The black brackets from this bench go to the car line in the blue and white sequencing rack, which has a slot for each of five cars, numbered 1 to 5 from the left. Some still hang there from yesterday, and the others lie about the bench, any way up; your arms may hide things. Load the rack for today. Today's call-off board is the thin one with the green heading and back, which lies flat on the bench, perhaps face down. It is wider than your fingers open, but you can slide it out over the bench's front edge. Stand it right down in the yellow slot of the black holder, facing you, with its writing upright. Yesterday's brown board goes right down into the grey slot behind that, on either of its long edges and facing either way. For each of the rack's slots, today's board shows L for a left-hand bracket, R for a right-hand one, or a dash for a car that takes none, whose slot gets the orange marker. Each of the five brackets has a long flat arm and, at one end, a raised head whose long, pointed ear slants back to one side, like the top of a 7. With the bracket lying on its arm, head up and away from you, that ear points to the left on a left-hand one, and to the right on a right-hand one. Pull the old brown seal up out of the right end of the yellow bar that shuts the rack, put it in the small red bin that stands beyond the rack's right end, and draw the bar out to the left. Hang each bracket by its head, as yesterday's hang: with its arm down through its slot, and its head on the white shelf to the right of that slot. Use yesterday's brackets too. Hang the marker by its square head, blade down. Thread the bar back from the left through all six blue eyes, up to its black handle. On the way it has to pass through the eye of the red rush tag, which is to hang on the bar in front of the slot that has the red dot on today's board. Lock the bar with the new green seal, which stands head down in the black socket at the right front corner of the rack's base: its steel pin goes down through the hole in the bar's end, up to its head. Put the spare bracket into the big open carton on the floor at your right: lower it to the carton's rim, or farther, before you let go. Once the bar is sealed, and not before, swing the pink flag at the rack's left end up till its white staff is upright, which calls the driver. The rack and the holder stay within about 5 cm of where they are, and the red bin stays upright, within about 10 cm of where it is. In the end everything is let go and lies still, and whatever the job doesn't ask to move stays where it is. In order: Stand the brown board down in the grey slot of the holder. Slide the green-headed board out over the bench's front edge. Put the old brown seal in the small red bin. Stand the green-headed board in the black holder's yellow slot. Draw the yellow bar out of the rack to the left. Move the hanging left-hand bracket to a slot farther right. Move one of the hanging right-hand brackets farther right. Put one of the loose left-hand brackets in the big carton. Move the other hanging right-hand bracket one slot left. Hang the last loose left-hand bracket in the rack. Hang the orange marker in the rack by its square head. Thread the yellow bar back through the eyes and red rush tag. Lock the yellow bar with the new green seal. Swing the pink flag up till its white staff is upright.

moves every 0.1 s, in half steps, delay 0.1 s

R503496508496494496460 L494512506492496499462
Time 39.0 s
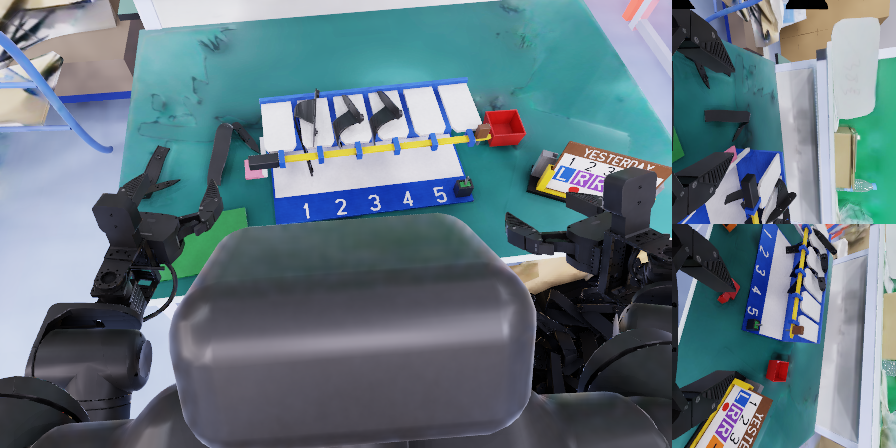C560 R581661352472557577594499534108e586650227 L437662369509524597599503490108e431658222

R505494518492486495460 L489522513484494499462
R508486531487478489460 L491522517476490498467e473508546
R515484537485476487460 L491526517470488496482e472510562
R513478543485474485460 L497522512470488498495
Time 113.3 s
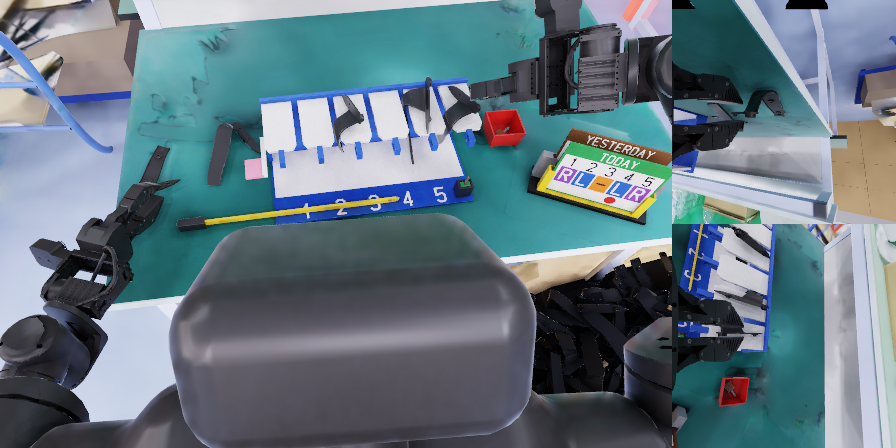C560 R562642396472574561595513528014e618613293 L415685374526532591506405531025e401647231

R504490494
R506488494
R506490494
R506490494
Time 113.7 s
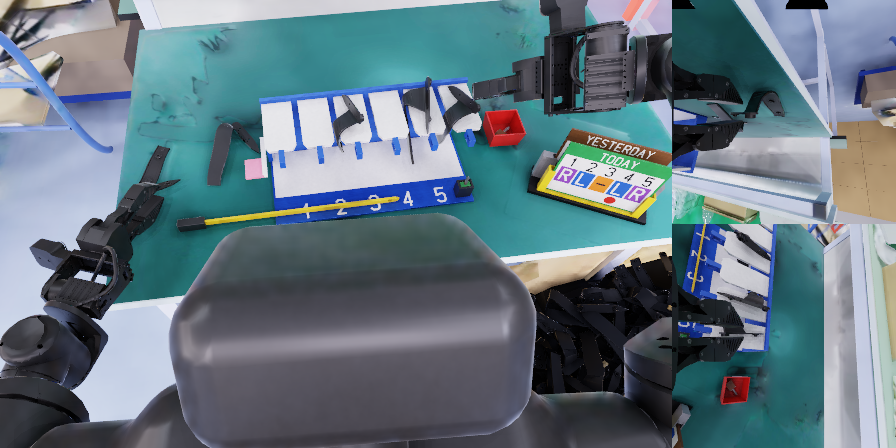C560 R563640395472574561595513528014e619612293 L415685374526532591505405532025e401647231

R506492494
R504494496
hold
hold
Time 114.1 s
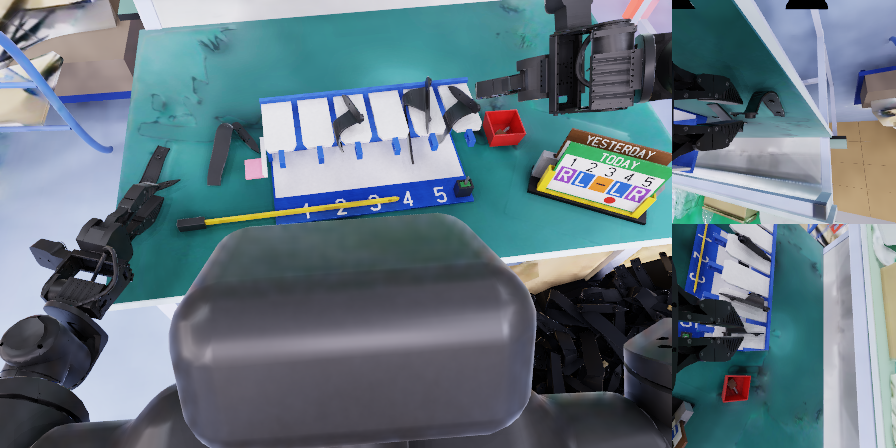C560 R564639394472574561595513528014e619612292 L415685374526532591505405532025e401647231

hold
L500500500500500500475
L500500500500500500475
L500500500500500500484
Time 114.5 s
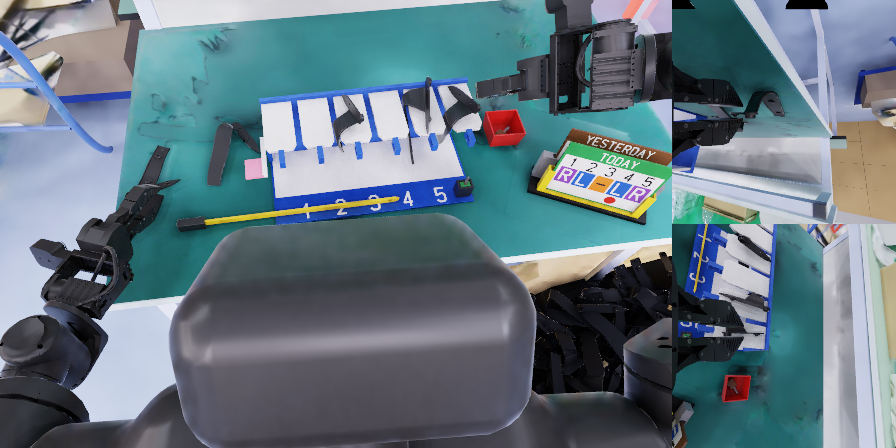C560 R564639394472574561595513528014e620611292 L415685374526532591505405531010e401647231

hold
hold
hold
R489494487504508504512 L500476500
R478488475509514507512 L500452500
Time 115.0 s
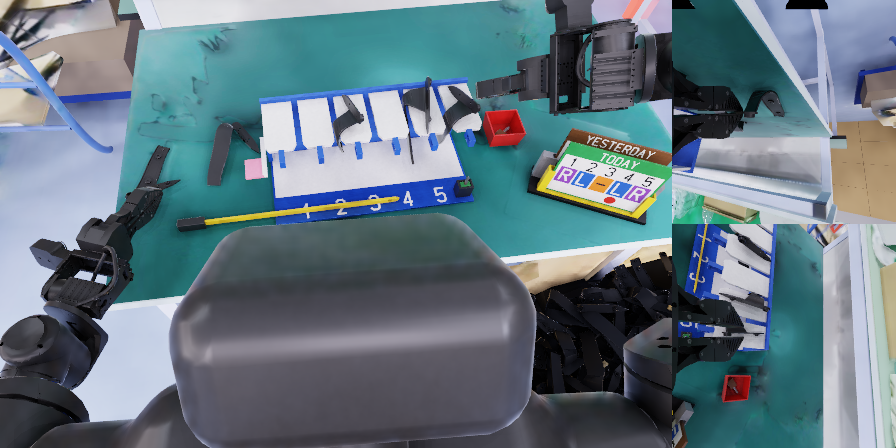C560 R564638394473573562596514526015e620612291 L415685374525532591505405532003e401647230

R467490456511518511509 L508428499502504500498
R462490449511522513500 L518422499504506500498
R469498458507514510500 L516444499504506500498
R471500464507510512500 L530454496504510498498
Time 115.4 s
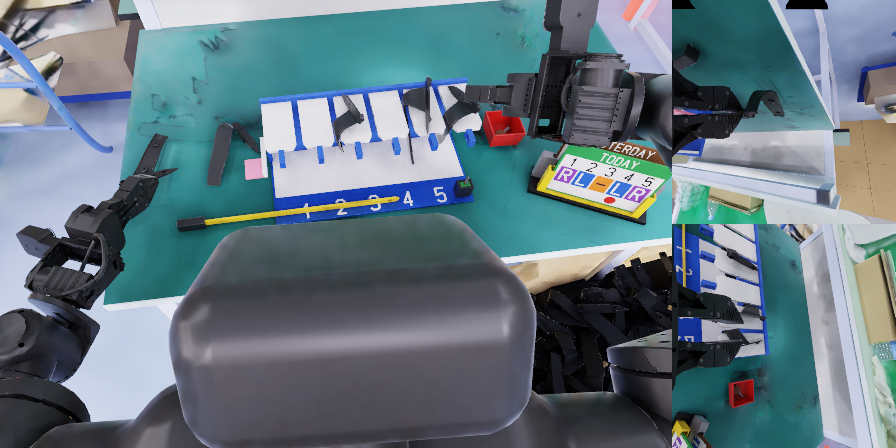C560 R558635387477566571597519514025e621618282 L417674374528532591506405532003e399645229

R473494464509514515500 L548454493504516498498
R469498456507516516500 L558444494506520498498
R471502456507516518500 L556446494506520496498
R469502456507512520500 L556446494506520496498
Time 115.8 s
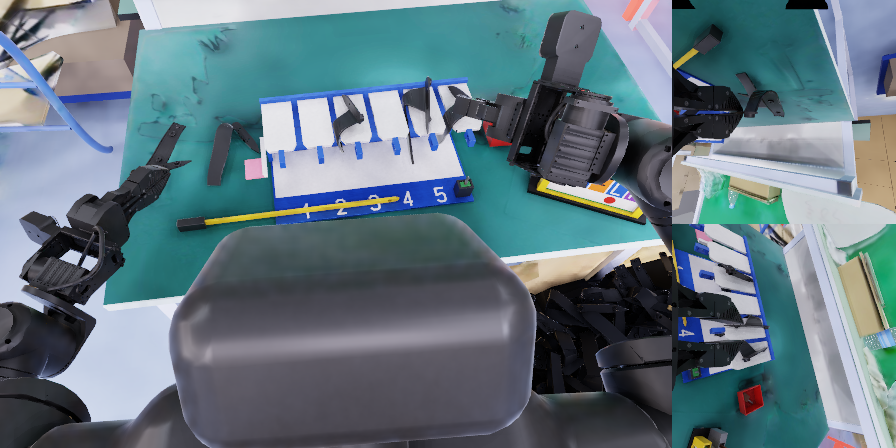C560 R553633379479559578596529504025e619626275 L427665373538529587507405529003e396643229

R471504456507512520500 L558446494506520498498e495498512
R482504473505508512500 L536464495504512498498e501502508
R484510471503506514500 L536462495506512496498
R484508467505508520500 L550456492506516496498
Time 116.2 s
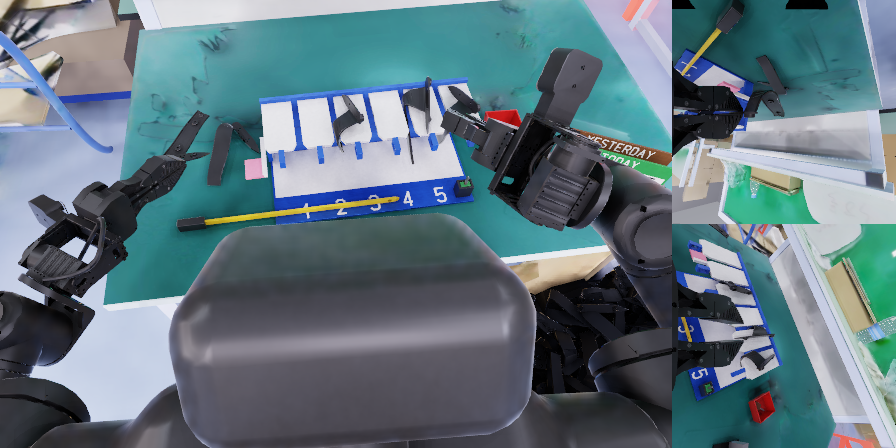C560 R548633372478553582592539499025e614636265 L436657371549526583508404526003e395642231

R477514456504508524500 L560446492506520498498
R488510471501506514500 L540466495504514498498
R490514473501504514500 L542468493506514498498
R488514471506504522500 L555466488506518496498
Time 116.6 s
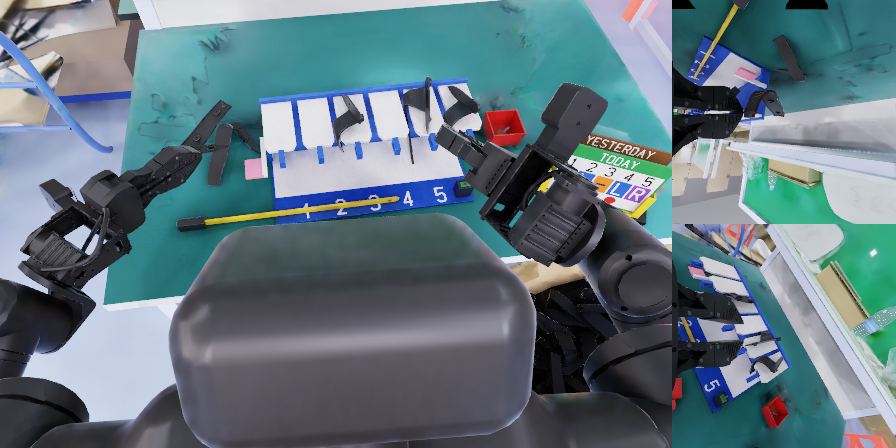C560 R545635366476547585586551496025e609642254 L445650370558523578508403523003e393642234

R485522461504504526500 L565458485506522496498
R494518472499504514500 L541470491504514498498
R496520474499502514500 L543478487504514498498
R492520472504500522500e464500416 L561478480506520496498
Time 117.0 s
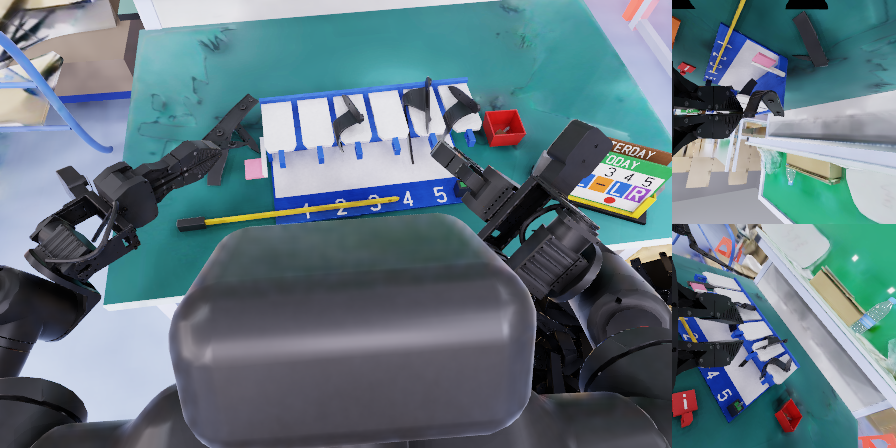C560 R543637360471541587578562497025e603645239 L455645367567520571508402519003e392641238

R493532464500502524500e457494401 L571472477506524496498
R500524476499502514500 L539482487504514498498
R500524478499500514500 L541490483504514498498
R498526474501498520500 L556494474504518496498
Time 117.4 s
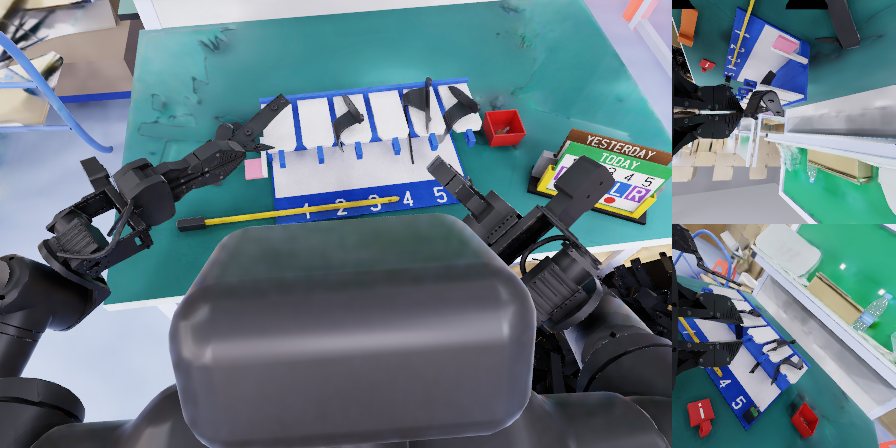C560 R541641355465535587569572499025e597643224 L466641363576516562508402515003e392641242

R500536468500498524500 L568492469506522494498
R505528480499500514500 L543494483504514496498
R505530482499500514500 L541502481504514498498
R500528476501498520500e503468460 L554506472506518496498
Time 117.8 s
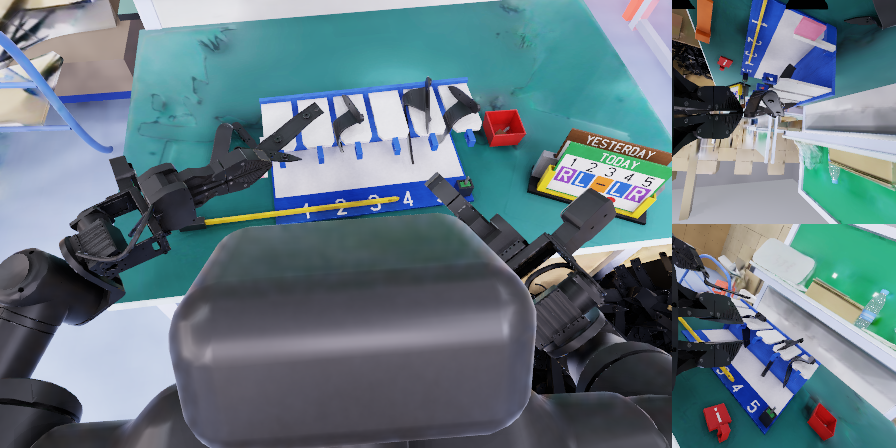C560 R540645350459528587558581501025e594639213 L477641359584513553507401512003e393642245

R504540470498498522500e507462457 L564508465504522494498
R496530478497496514500 L539504479502512496498
R499528482499498512500 L537506479504512498498e517514511
R498524478501496518500 L552514468506516496498
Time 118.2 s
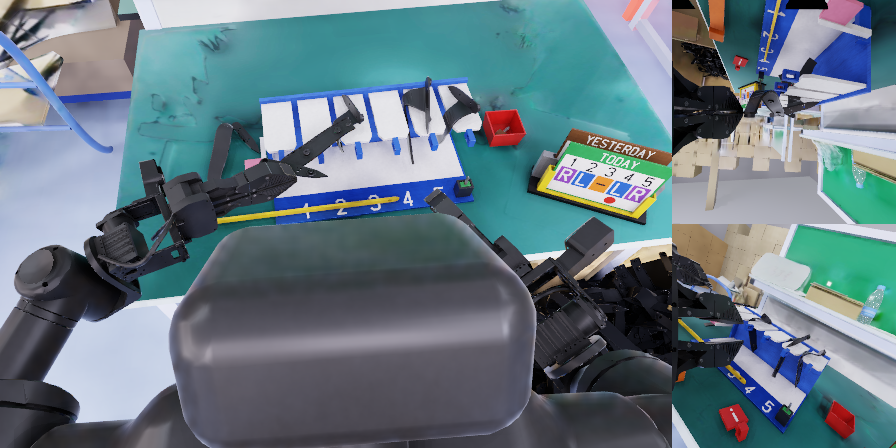C560 R540649346454521586547588503025e595633207 L487643353590510543506401509003e395645248

R500534472499496520500e507474479 L560518464504520494498
R503524484499500512500e513480491 L537510479502512498498
R497522486499498508500 L535510479504512498498
R493514486501496510500 L550514468504516496498
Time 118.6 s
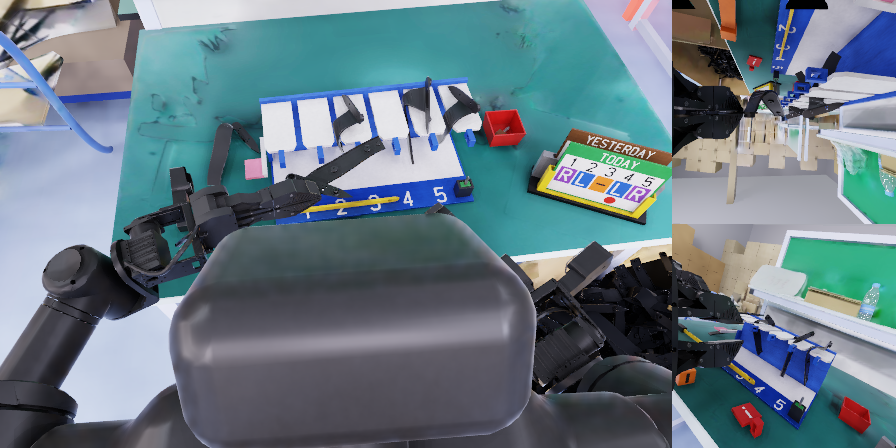C560 R540653342450515586537593505025e595630204 L497646347594507533505400506003e400648251

R497518486499498510500 L559520462504520494498
R497512490498498506500 L536510477502512496498
R500508496 L531510484502510498498
L535510479504512498498
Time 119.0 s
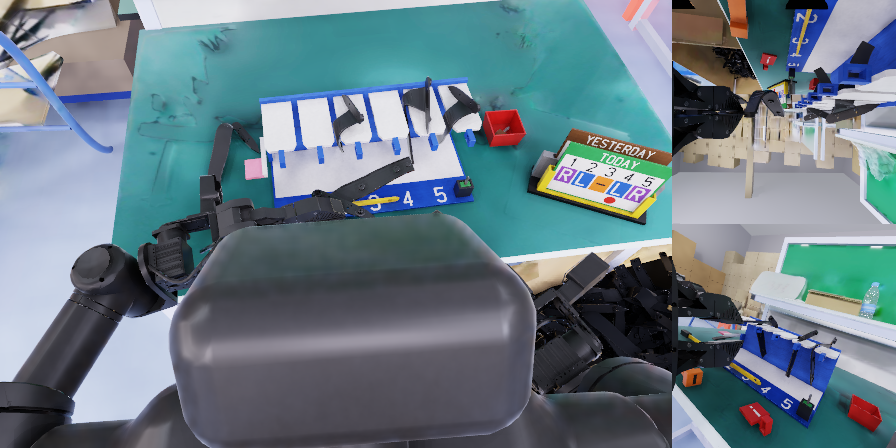C560 R540655340449512585532595506025e596629203 L506650341597504523503400503003e404650255

L536510477502512496498
Re512494503 L529508482502508496498
Re514494505 L523506484502508498498
R496502498 L517502487502506498498
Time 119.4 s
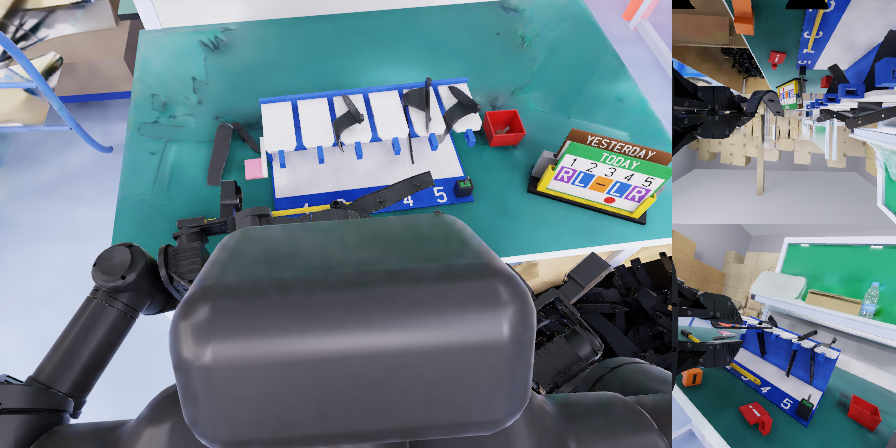C560 R540655341448512585532595506025e596628203 L512653337599502516502400501003e407652257

L514500493502504498498
L513502491500504498498
L512500493500504498498
L510500493502504498498
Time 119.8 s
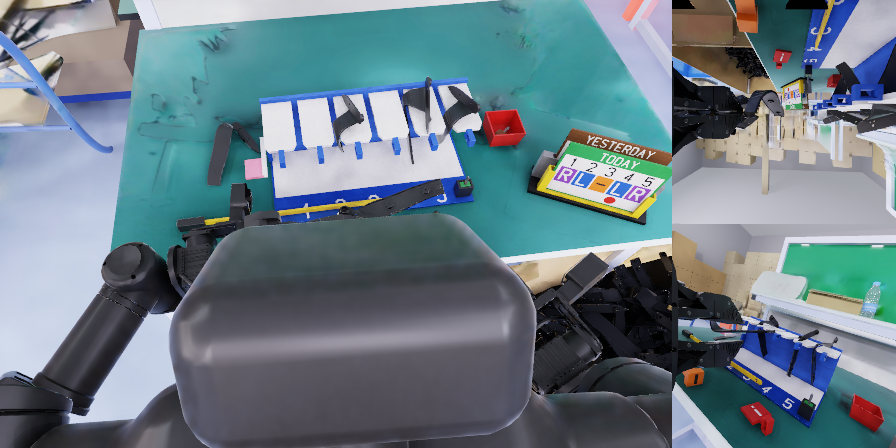C560 R539655340448512585531595506025e597628203 L515654335599501513501400501003e409652258

L510500493
L510500493502504498498
L506498496
hold
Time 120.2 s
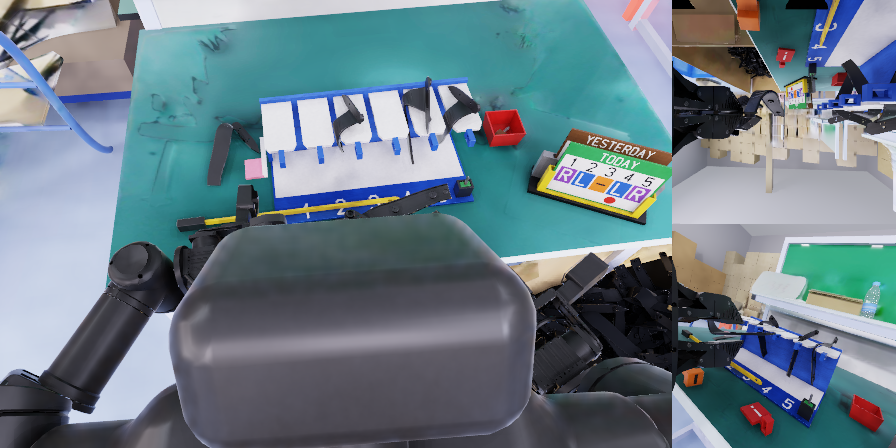C560 R539655340448512585531595506025e597628204 L517655334599501511501400500003e410653259

hold
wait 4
R491504515
R482506531
R486498525
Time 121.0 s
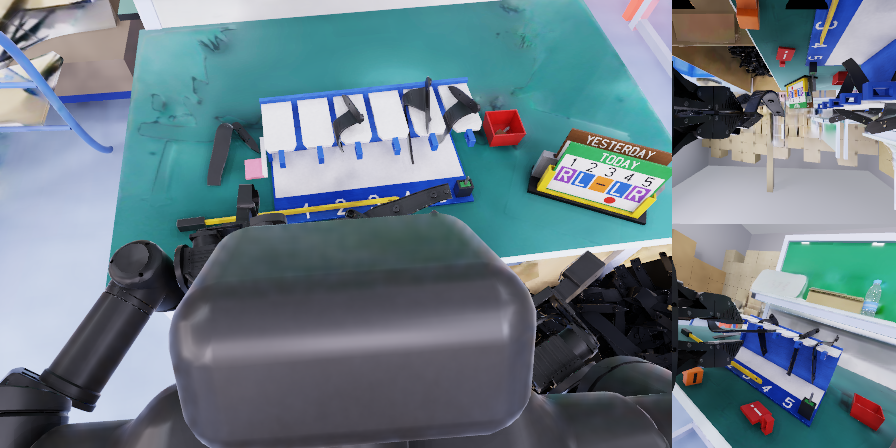C560 R538657342448513585532595505025e597630205 L517654334599500511500400500003e410653259

R487496521502500502500
R486502523
R486500525
R489498519
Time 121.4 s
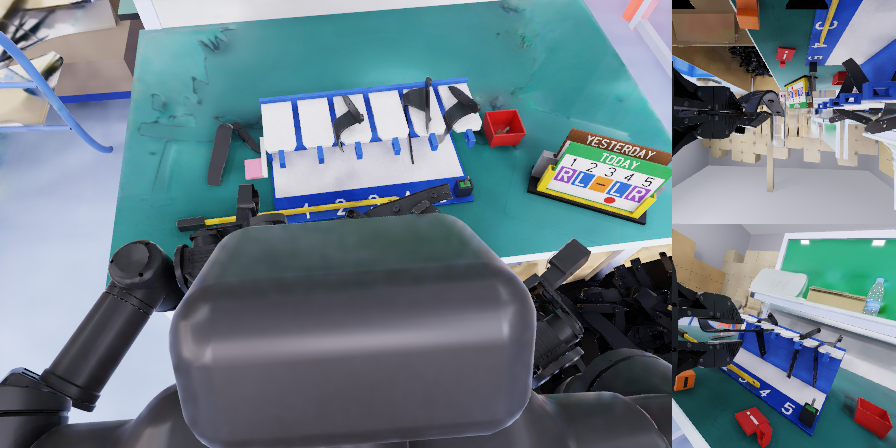C560 R536657347448512585532595505025e596635209 L517654334599500511500400500003e410653259

R491500515
R493500513
R493500513500502502500
R493500513
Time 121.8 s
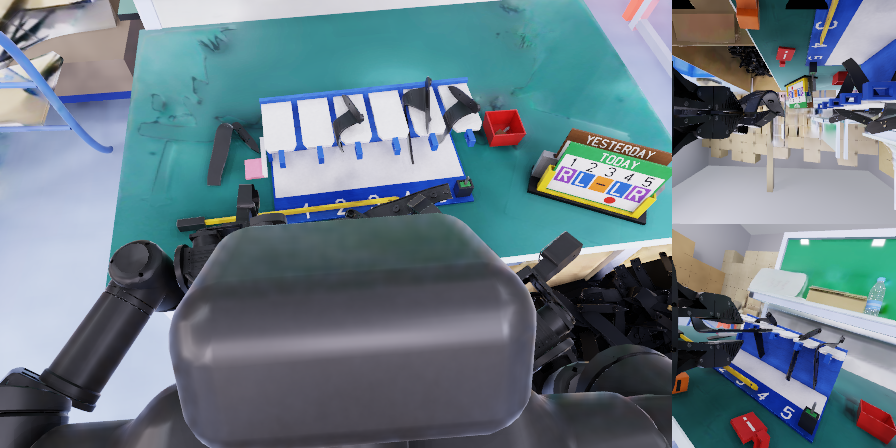C560 R534657350449512585531595505025e595638212 L517654334599500511500400500003e410653259

R493498513e503508514
R495498512e507508516
R494500506
R498498504
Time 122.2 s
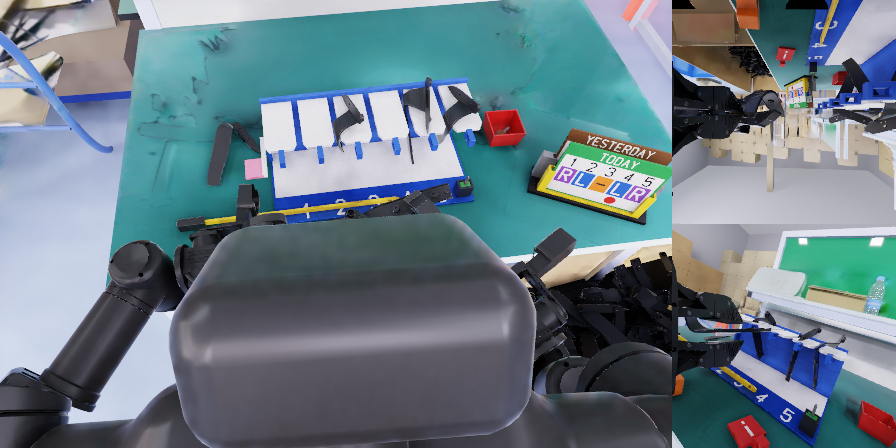C560 R533658352449512585531595505025e595639214 L517654334599500511500400500003e410653259

R500498502
hold
hold
R500498502500500502474
R500498502500500502474
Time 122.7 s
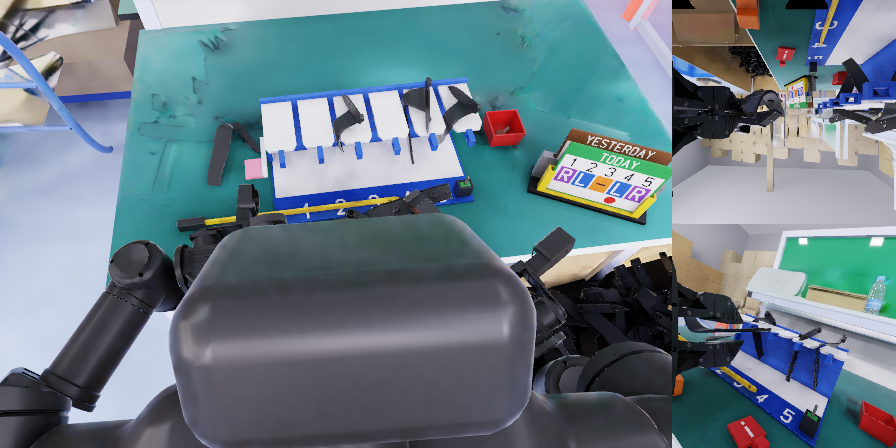C560 R533658352449512585531595505021e595640215 L517654334599500511500400500003e410653259

R500498500500500500483
R500502500500500498495
R500502500500500500495
R500502500500500500495
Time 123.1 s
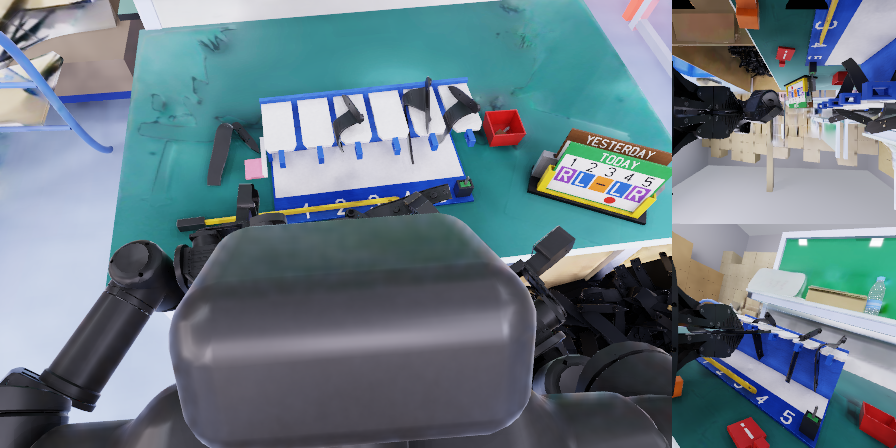C560 R533657352449512585530595505005e595640215 L517654334599500511500400500003e410653259

L500500498500500500523
L500500498500500500523
L500500500500500500518
L500502502500500502507
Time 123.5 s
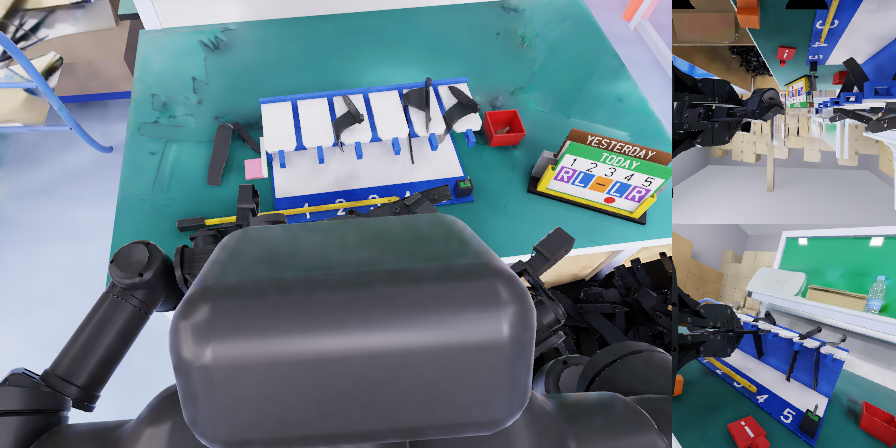C560 R533658352449512585531595505005e595640215 L517654334599500510500400500020e409652259

L472502498
L446502496
L430502503
L428500507502498504500
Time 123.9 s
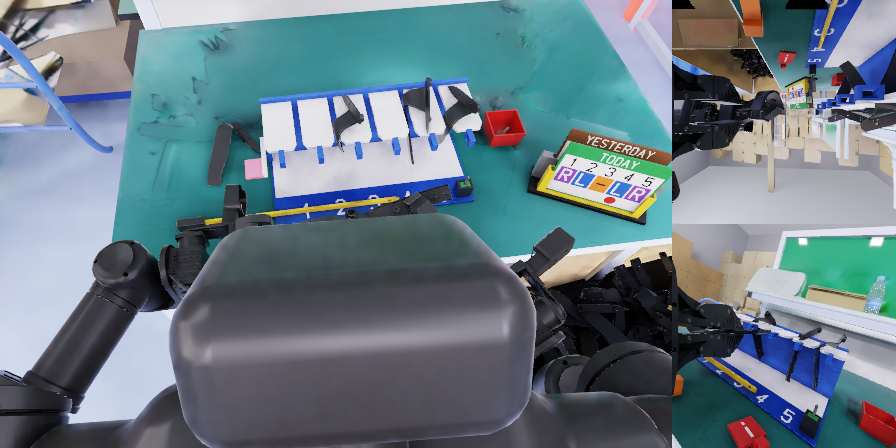C560 R533658352449512585531595505005e595640215 L510654333600500510500400499024e405650258

L439502510502496506500
L446498526505494510500
L447496540509494511500
L439494550513492515500
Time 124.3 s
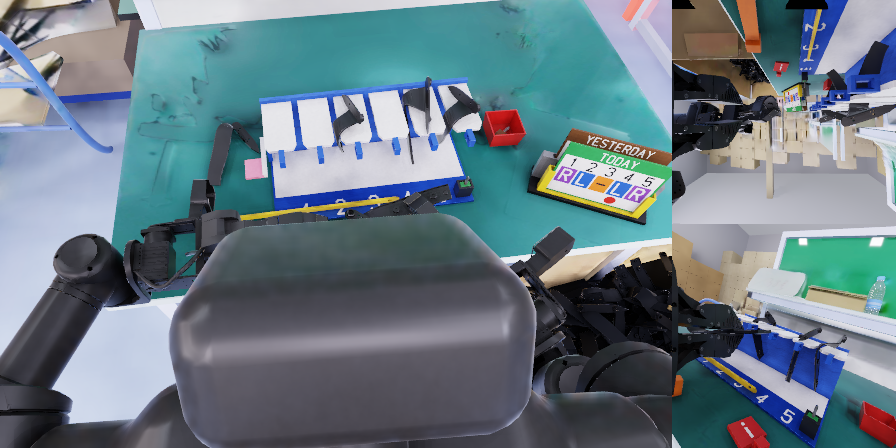C560 R533658352449512585531595505005e595640215 L498654336599505512505400497024e399646258

L458496535509494509500
L460496535509494509500
L453498543509492513500
L442492554513490517500
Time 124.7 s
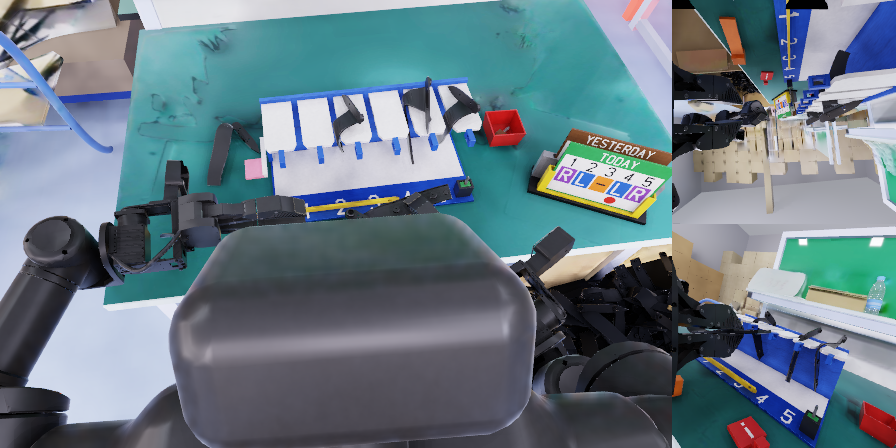C560 R533658352449512585531595505005e595640215 L489653344598512517514401490024e395642261

L459496537509494511500
L462494535507494510500
L461498537509494511500
L459496537509494511500
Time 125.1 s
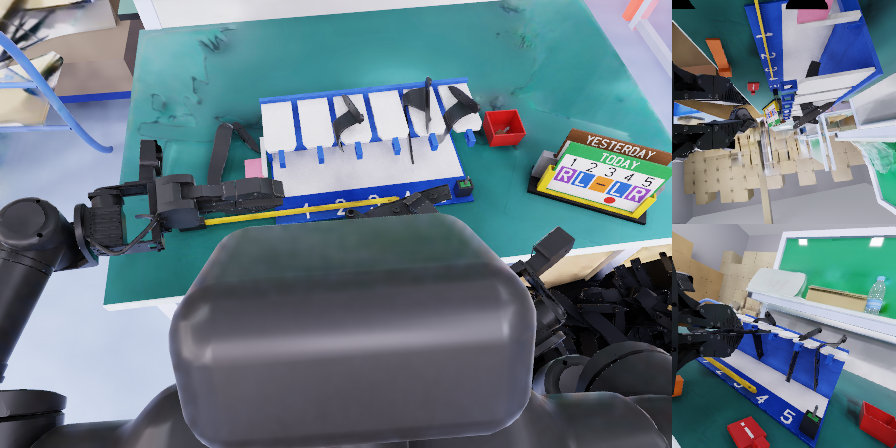C560 R533658352449512585531595505005e595640215 L480652352596519523523404484024e392638263

L468496528507494508500
L474498524505496508500
L479498520504496506500
L481498517504496506500
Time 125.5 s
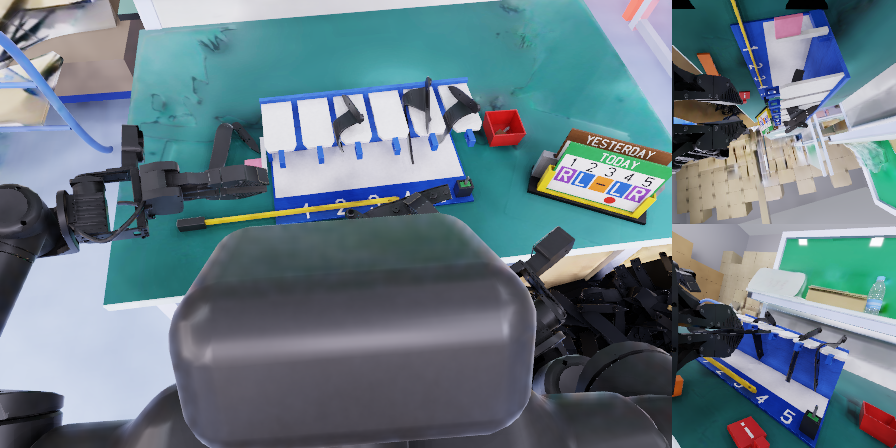C560 R533658352449512585531595505005e595640215 L474651357594523526529406481024e390636265

L485498513
L487498513502498502500
L489500511502498504500
L489500511
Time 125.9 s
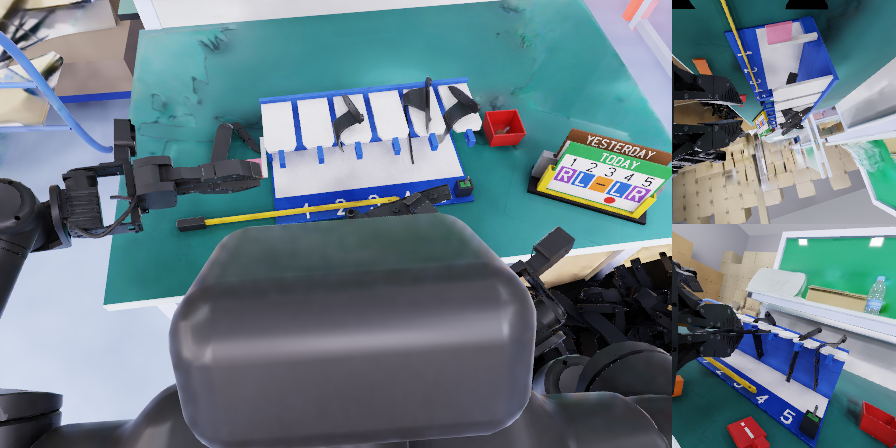C560 R533658352449512585531595505005e595640215 L472651359593525528531407480024e390635266

L489500511502498504500
L491500509
L494500506
L496500504
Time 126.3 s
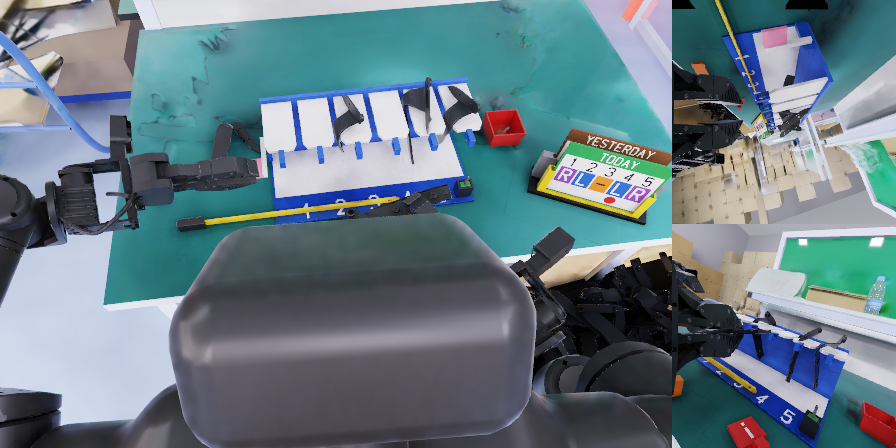C560 R533658352449512585531595505005e595640215 L470651361592526529533408479024e390634266

hold
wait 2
R506502504498502498496e500500500
R525510512496508494496e498500500
R554518522493518490496e496502498
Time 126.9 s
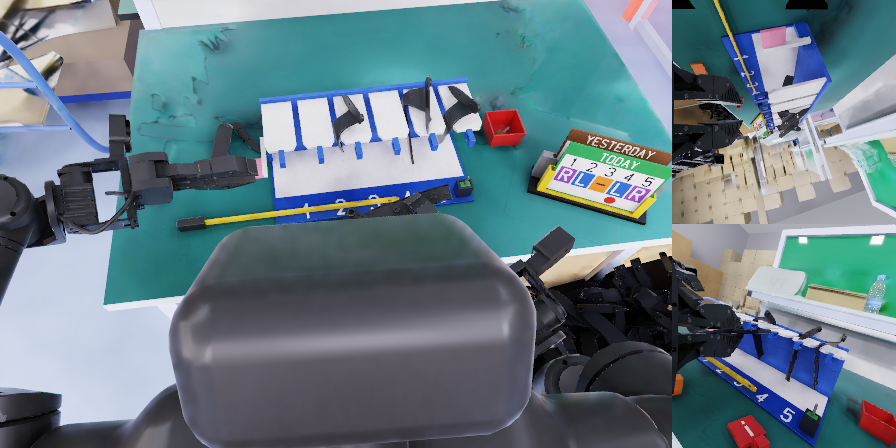C560 R534658352450513586532595504005e595640215 L470651361592526529533408479024e390634267

R582526528489528487496e496502498
R606532529487534483496e494502498
R628534525483540483496e492504499
R650536517481548483496e490504499
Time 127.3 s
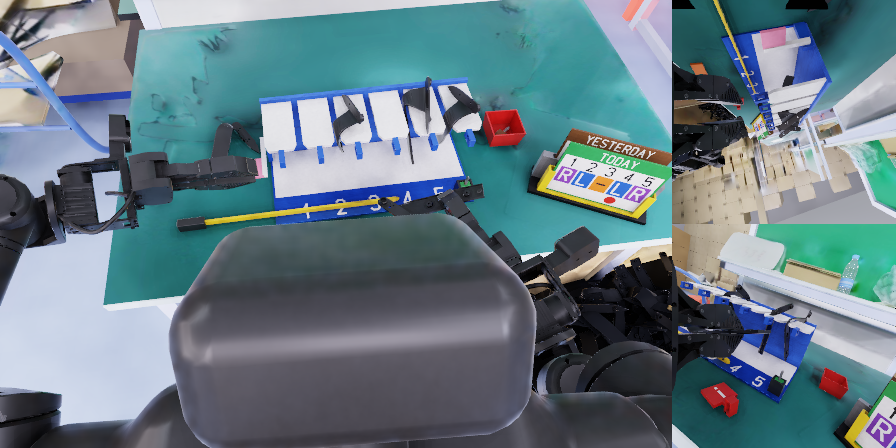C560 R552664358471526592540591487005e593640215 L470651361592526529533408479024e390634267

R663530502479554483496e488506499
R669528484477556488496e488506499
R670522464477560492496e488504497
R668518442477562494496e488506499
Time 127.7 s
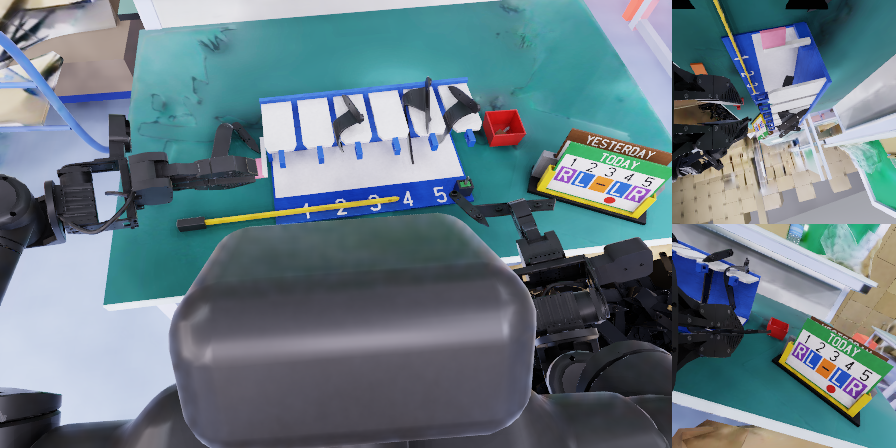C560 R587672356512543590538581456005e591641214 L470651361592526529533408479024e390634267

R653514425478560498496e488504497
R638512412480560503496e488504499
R617510403482558507496e488506499
R595510399485556509496e488506499
